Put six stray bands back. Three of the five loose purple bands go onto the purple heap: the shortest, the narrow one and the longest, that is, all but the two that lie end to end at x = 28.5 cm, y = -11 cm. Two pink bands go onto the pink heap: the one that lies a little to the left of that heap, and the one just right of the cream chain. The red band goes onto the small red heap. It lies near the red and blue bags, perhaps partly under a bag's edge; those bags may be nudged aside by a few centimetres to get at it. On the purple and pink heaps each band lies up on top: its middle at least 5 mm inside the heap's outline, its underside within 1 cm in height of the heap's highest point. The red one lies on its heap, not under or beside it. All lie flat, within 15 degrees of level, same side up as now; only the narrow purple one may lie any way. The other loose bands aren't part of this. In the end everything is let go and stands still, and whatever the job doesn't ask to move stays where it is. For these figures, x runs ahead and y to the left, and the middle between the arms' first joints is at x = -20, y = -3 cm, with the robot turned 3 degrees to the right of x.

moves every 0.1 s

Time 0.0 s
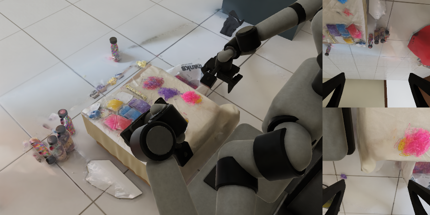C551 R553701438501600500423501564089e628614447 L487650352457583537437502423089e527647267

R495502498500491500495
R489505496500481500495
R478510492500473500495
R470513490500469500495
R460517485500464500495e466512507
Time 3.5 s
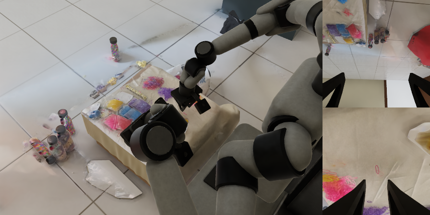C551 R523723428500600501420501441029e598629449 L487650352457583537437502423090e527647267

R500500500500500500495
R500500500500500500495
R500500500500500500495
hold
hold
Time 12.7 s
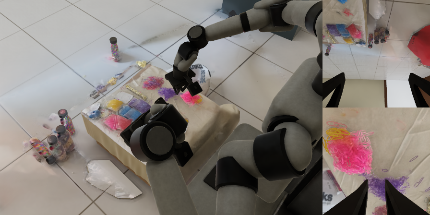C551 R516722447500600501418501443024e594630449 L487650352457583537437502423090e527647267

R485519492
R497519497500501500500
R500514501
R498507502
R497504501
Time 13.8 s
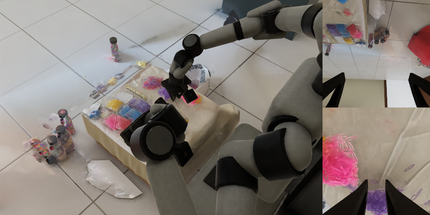C551 R514729445501600500417501444024e590635447 L487650352457583537437502423090e527647267

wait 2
R501501501
R503502502
R503503502
R502504501
R502504501
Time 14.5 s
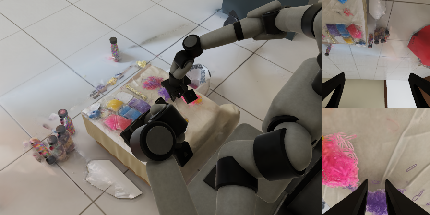C551 R514730446500600501417501444024e590635447 L487650352457583537437502423090e527647267

R503503500
R501502499
R501502499
R501502499
R501502499
R501502499
R501502499
R502502499
R501502499
R501502499
R502502499
R501502499
R501502499
R501502499
R501502499499501500495
R501502499499501500495
R502502499500500500495
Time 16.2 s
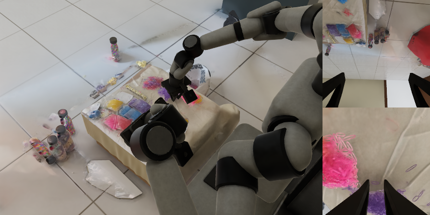C551 R514730446500600500417500444020e590635447 L487650352457583537437502423090e527647267

R503502500500500499495
R502501500500500499495
R502501500500500499495
R502501500500500500495
R502500500500500500495
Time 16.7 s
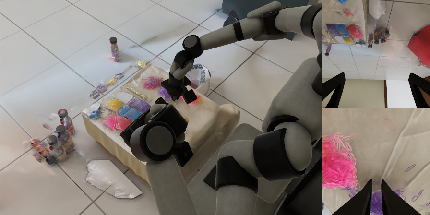C551 R513730446499600500417499444012e590636447 L487650352457583537437502423090e527647267

R501500500500500500495
R502501501500500499495
R501500500500500499495
R501500500500500499495
hold
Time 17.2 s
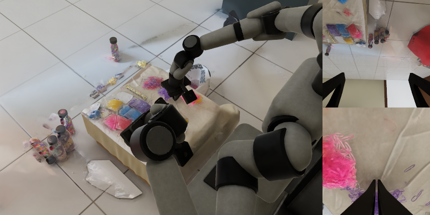C551 R513730446499600500417500444002e590636447 L487650352457583537437502423090e527647267

hold
hold
hold
R501494501500503500508
R501488501500505500500
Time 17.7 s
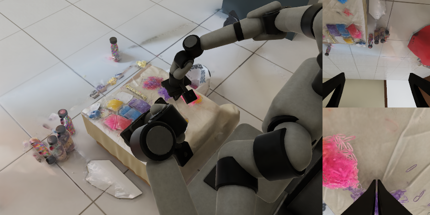C551 R515730446501600500415501447002e590635447 L487650352457583537437502423090e527647267

R497479506500507501500
R488469509500508502500
R482478515500509502500
R479489519501509503500
R485501511500508502500
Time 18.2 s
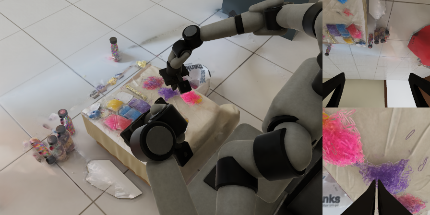C551 R512723454502600501408502460002e590632448 L487650352457583537437502423090e527647267

R490506499499505502500
R492505496499503502500
R492502497
R491498497
R491496497
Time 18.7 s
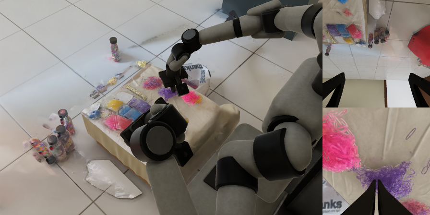C551 R511726453503600500407503464002e589634447 L487650352457583537437502423090e527647267

R492496498
R492496498
R494497498
R496498499
R497498500
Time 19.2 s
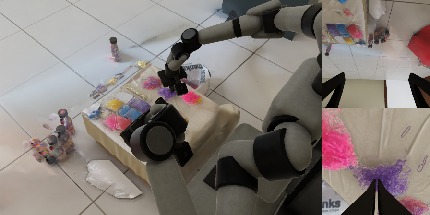C551 R510726453501600500407501464002e589635447 L487650352457583537437502423090e527647267

hold
hold
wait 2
R500500500500500500519
R500500500500500500519
R500500500500500500513
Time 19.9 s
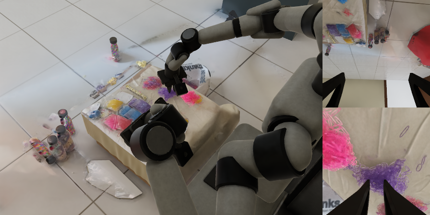C551 R510725453501600500407501464019e589634447 L487650352457583537437502423090e527647267

hold
hold
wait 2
R499493499500502500500
R498487499500504500500
R485486491499506500500
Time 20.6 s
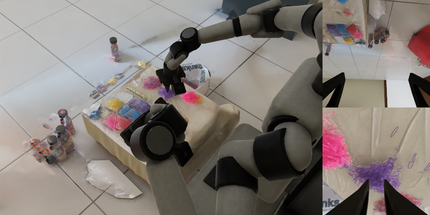C551 R507723452499600500406500467020e588634446 L487650352457583537437502423090e527647267

R476489488500508499500
R460495476499508499500
R451499469499508499500
R462509475499508500500
R478521480499507499500
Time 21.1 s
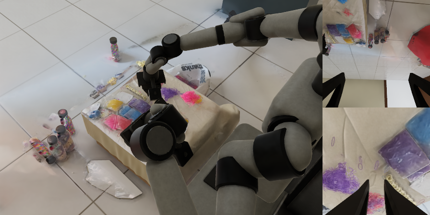C551 R489720443498600501402498480020e576637441 L487650352457583537437502423090e527647267

R494524492499507498500
R500519497499506499500
R501510499499503500500
R500507499
R501504500
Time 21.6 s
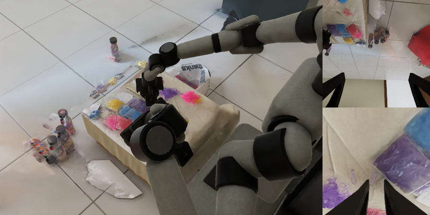C551 R488728442500600500401500488020e573642438 L487650352457583537437502423090e527647267

R501503499
R501502499
R501502498
hold
R501501499
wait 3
R502501499
R504501499
R504503499
R504504500
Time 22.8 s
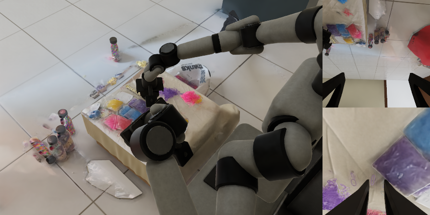C551 R488728441500600500401499488020e573642438 L487650352457583537437502423090e527647267

R504505501
R504505501
R503505500
R503505500
R503504501501500499495
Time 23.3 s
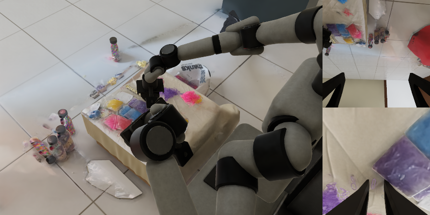C551 R489729441499600499401499488020e573643438 L487650352457583537437502423089e527647267

R503503501501500499495
R503502501501500499495
R502502501501500499495
R502501501500500499495
R502501501500500499495
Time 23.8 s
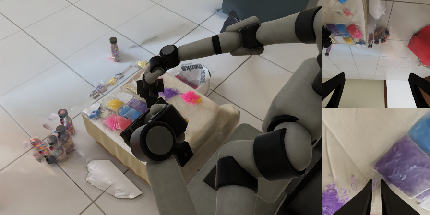C551 R489730441500600500401500488011e573643438 L487650352457583537437502423089e527647267

R502501501500500500495
R502501501500500500495
R501501499500500499495
hold
hold
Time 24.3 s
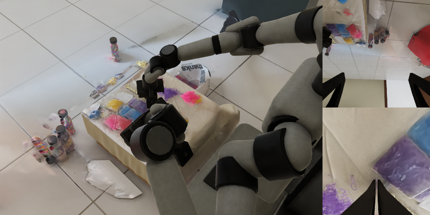C551 R489730441499600500401499488002e573643438 L487650352457583537437502423089e527647267

R502501501
hold
R501494500500501500508
R501488500500502500500
R506477505500503500500
R507468508500503501500
R521474520501504502500
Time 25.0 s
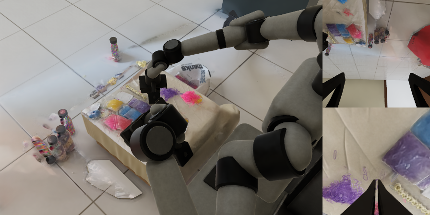C551 R493723442501600500400501491003e578639441 L487650352457583537437502423089e527647267

R535487528501504502500
R536500528500505500500
R527504522500505501500
R510504509500504502500
R503507500
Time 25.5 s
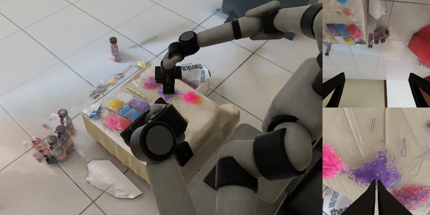C551 R506723453502600501400502498003e589635447 L487650352457583537437502423089e527647267

R498506498
R496504498
R495500498
R494498498
R494497498
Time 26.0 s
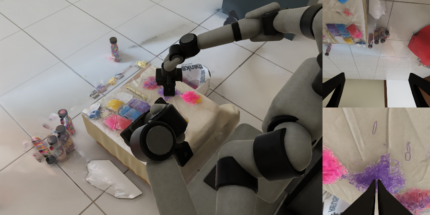C551 R507725452502600500400502499003e589636447 L487650352457583537437502423089e527647267

R494497498
R494497498
R495498499
R496498499
R498498500
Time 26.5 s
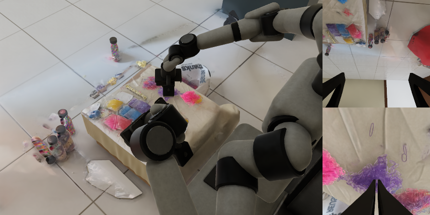C551 R506725452501600500400501499003e589637446 L487650352457583537437502423089e527647267

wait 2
R500500504
R501500506
R500499504
hold
R500499501500500500514
R500499501500500500508
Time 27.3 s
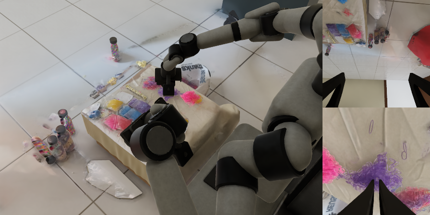C551 R506725452501600500400501499006e589636447 L487650352457583537437502423089e527647267

hold
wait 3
R500495499500501500500
R500490497500502500500
R502489485500503500500
R504490474500504500500
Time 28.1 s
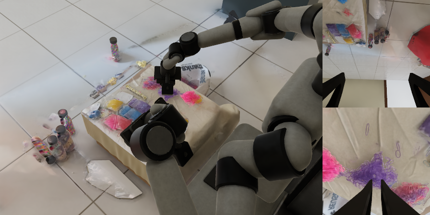C551 R505721450499600501400499501011e590635447 L487650352457583537437502423089e527647267

R506499460499504499509
R508505457499505499509
R507513468499504499506
R504519480499503499500
R503519492499504499500
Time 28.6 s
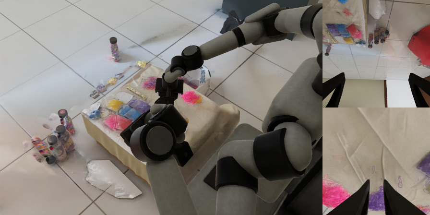C551 R507725436500600500400500507019e590637446 L487650352457583537437502423089e527647267

R503516494499503499500
R501510497
R501508498
R501505498
R501503498
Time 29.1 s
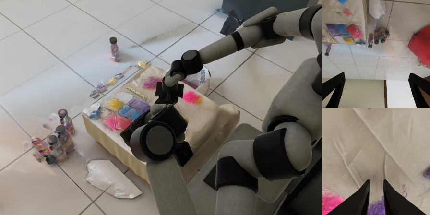C551 R507728435500600499400500509019e589639446 L487650352457583537437502423089e527647267

R501502499
R501502498
R501502498
R501502498
R501501499
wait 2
R502502499
R503503498
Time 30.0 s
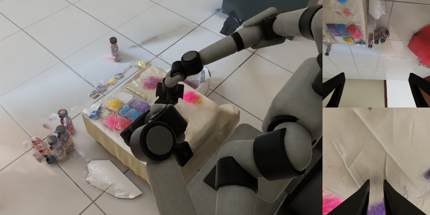C551 R508729435500600500400500510019e589639446 L487650352457583537437502423089e527647267

R503504499
R501504500
R501502501
R501502500
R501502500500500500495
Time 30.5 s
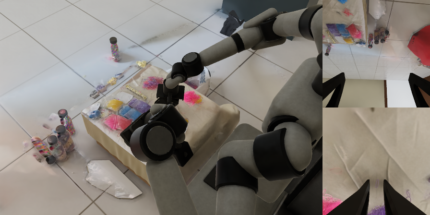C551 R508730434500600500400500510018e589640445 L487650352457583537437502423089e527647267

R501501500500500500495
R501502500500500500495
R502502499500500499495
R502502500500500499495
R502501499500500499495
